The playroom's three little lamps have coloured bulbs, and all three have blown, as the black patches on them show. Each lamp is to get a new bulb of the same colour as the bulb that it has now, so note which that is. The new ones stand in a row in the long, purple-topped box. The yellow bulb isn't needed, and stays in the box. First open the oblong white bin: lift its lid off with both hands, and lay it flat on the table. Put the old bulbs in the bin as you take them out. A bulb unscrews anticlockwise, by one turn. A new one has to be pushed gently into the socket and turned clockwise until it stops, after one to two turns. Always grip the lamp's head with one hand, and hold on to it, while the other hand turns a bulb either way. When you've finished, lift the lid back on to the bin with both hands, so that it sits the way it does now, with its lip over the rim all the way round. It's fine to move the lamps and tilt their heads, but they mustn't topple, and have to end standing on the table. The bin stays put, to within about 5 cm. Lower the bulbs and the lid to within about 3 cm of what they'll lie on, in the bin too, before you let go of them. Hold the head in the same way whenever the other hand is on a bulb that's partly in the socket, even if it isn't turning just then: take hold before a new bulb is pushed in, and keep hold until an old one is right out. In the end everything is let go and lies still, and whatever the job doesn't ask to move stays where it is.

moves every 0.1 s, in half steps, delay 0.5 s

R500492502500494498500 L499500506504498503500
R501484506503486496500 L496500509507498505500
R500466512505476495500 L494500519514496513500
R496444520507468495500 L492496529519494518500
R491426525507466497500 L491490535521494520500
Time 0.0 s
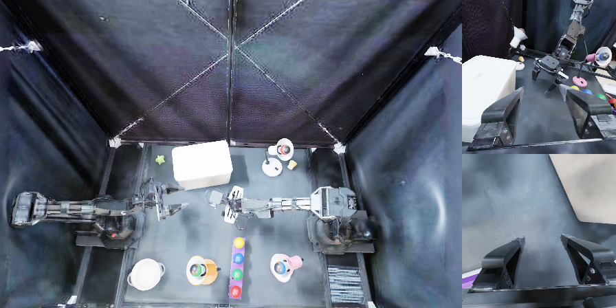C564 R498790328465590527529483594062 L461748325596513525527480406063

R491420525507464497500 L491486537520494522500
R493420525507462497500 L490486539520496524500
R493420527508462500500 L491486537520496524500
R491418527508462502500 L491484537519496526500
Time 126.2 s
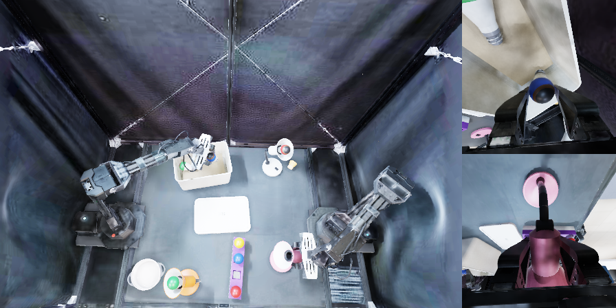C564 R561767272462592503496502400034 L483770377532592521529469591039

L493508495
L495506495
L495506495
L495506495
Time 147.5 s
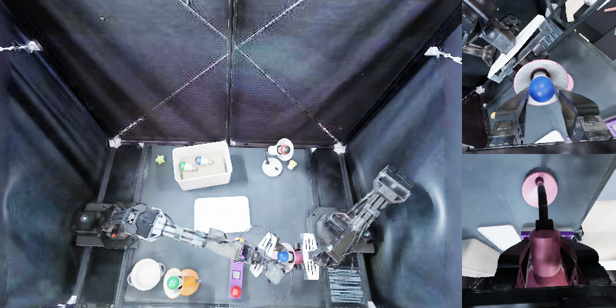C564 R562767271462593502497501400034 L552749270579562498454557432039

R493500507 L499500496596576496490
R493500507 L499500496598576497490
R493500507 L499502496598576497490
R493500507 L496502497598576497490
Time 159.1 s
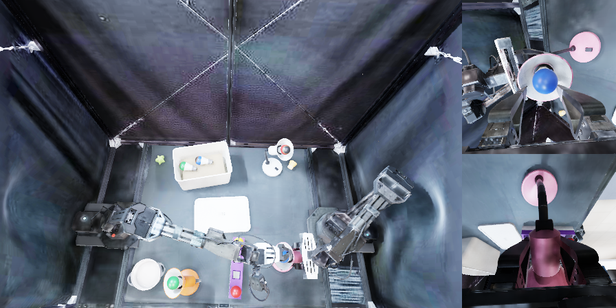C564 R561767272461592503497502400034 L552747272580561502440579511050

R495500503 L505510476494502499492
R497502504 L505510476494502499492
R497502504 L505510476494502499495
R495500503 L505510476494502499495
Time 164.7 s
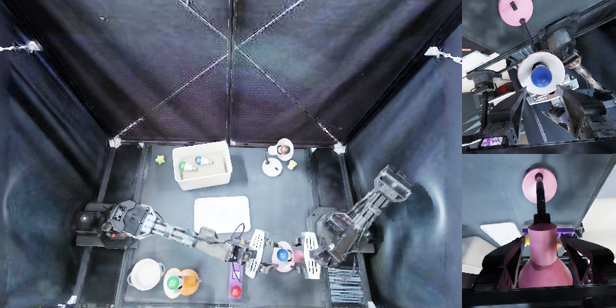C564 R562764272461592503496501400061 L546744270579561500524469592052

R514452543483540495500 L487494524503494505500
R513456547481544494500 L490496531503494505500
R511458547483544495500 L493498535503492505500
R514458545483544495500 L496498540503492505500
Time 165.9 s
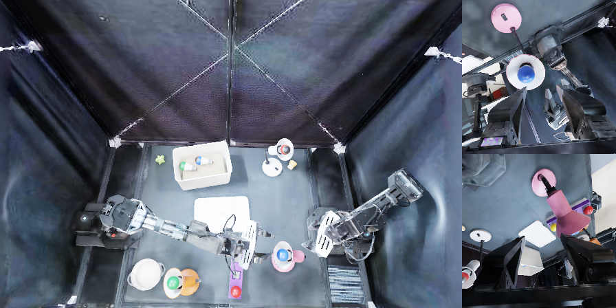C564 R571737287470596501445484418061 L539738279577563507519466592052

R500478555485544491500 L496502544506492503500
R495482556485544491500 L496504544505492505500
R493486558486544489500 L496506544505492505500
R493488558485544491500 L494506544505490505500
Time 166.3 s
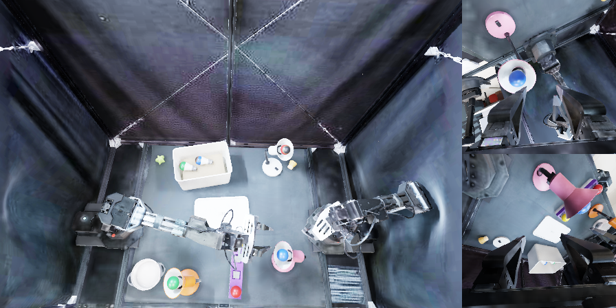C564 R573731295474597499425479438061 L538737284576564512515465593052

R491492559487544491500 L496504544505490505500
R489496559487544491500 L494506544505490505500
R487498559488544489500 L494506544503492505500
R487500559489546492500 L495506546503492505500
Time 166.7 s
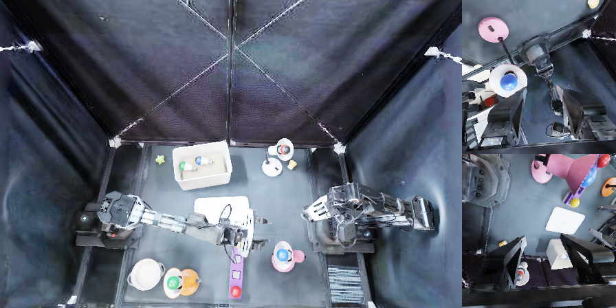C564 R573726305478598497410479463061 L537736290574565516512463592052

R487500559489546492500 L495506546505490505500
R486502560489546492500 L494508544505492505500
R486500560490546490500 L494508542505492505500
R486500560492544490500 L493508546505490505500
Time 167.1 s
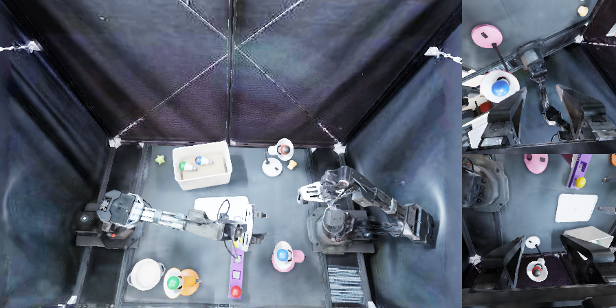C564 R571725315482598496402482490061 L536736296572566521509461592052

R488500561492544490500 L493508546505490505500
R491498559493546493500 L493508546505492505500
R491498559493546493500 L494508544505492505500
R490496561496546491500 L494510544505490505500
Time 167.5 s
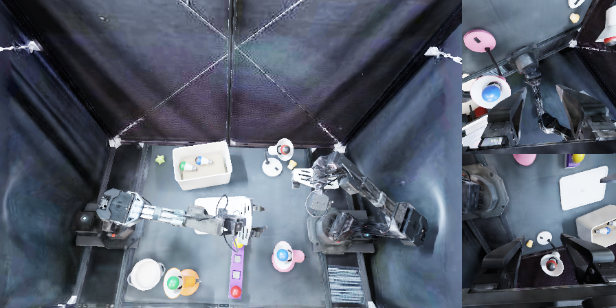C564 R568725326487599494402488519061 L535736302570567525505460592052

R490496561496546491500 L493510546505490505500
R491496559496544491500 L494510544505492505500
R491498559496546491500 L493510546503492505500
R489498559498544491500 L493510546505490505500
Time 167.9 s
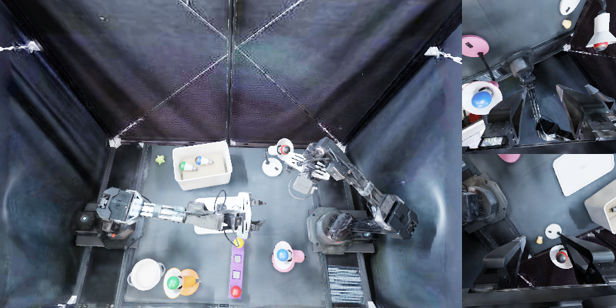C564 R565725336492599492411496545061 L533735308568567529502458591052

R489502559498546491500 L493510546505490505500
R487502557500546492500 L494510544505490505500
R485506554500546492500 L494508544505492505500
R483506554500544492500 L493508546505490505500
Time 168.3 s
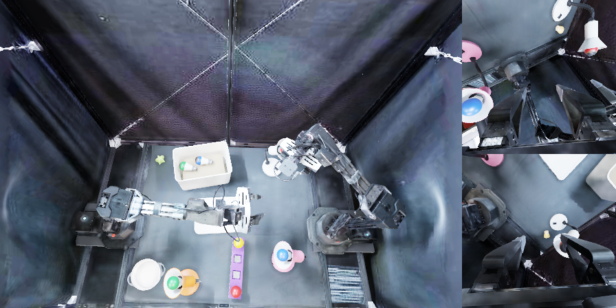C564 R562725347497599491427504568061 L532735313566568534499456590052

R482510551500544492500 L493508546505490505500
R482510550502544492500 L493508546505490505500
R481512547504544491500 L496508544505492505500
R477514544502544490500 L496506544505492505500
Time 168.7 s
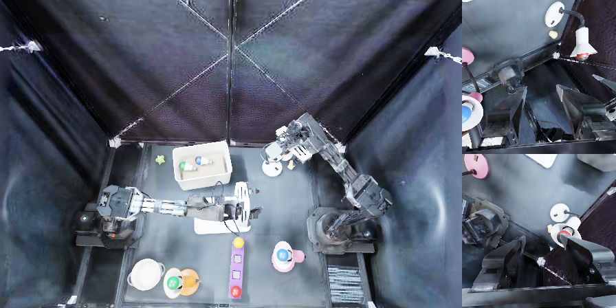C564 R558727357501599489450510586061 L531736319563568538496454589052

R476516542503544493500 L496506544505490505500
R474516538503544493500 L497508544505492505500
R474516538506544491500 L497508544506492503500
R477516536506542491500 L497510546505492505500
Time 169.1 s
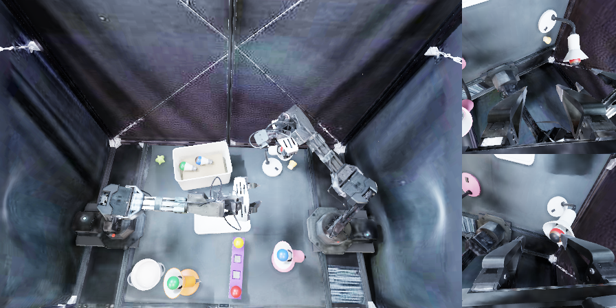C564 R553731366505599488476513596061 L530736325560568542493452587052

R479518537506542491500 L497510544505492505500
R479520535506542491500 L497512544505492505500
R487520536508540491500 L498512542505492505500
R494514533507536493500 L499514536505492505500
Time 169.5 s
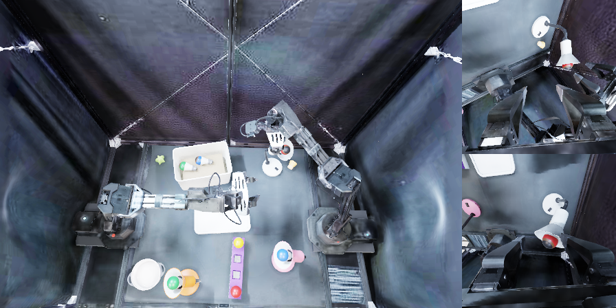C564 R547737374509599486506514599061 L528735331557568546489450586052

R499504524507526497500 L503514529505494505500
R508498520507522497500 L503516525503496505500
R517494520507522497500 L504516523503496505500
R521494520507522497500 L502518521503496505500
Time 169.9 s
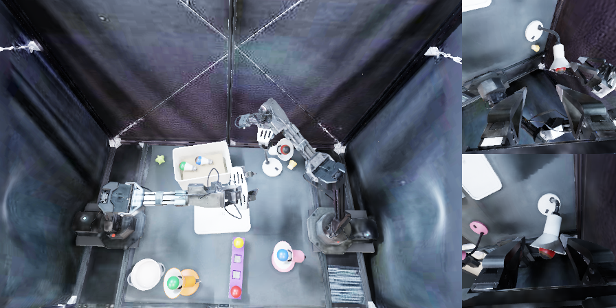C564 R543744381514598484534510594061 L527735336555567550486449585052

R521490520506518499500 L504518519501496504500
R517486516506514501500 L505520517501496506500
R518486514506514501500 L505516517501496504500
R520486514506514501500 L503518517501496504500
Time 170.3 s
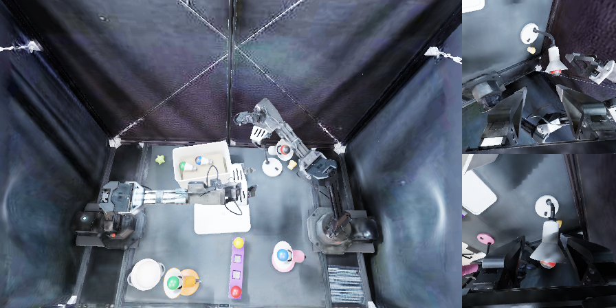C564 R541749384517597484549506587061 L526734340553567552484447584052

R522488514506514499500 L503518517
R520486512506512501500 L503518517503498505500
R517484507504506501500 L503518515
R516484503 L504518513
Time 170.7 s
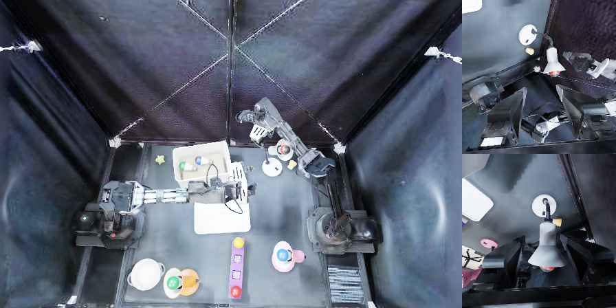C564 R542751387518597483557504582061 L526734341552567553483447583052

R512482500 L504520513
R512480500 L504520513
R512480500 L504516511
R510482500 L503508505
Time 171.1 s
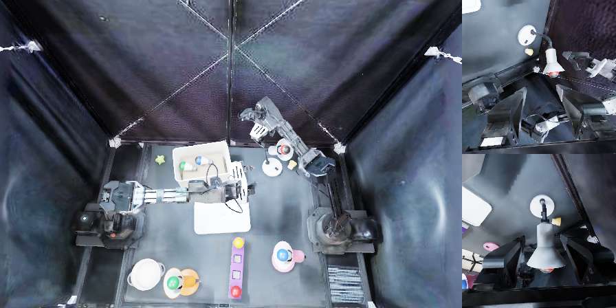C564 R543752389519597483562501578061 L526734342552567554483447583052

R508480500
R504484499
R502490498
hold
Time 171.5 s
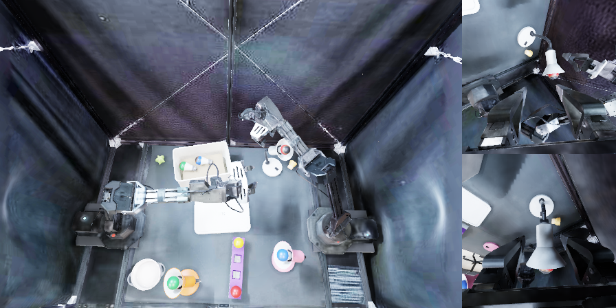C564 R544752389519597483562501578061 L526736343551567554483446582052

hold
hold
hold
R504508499
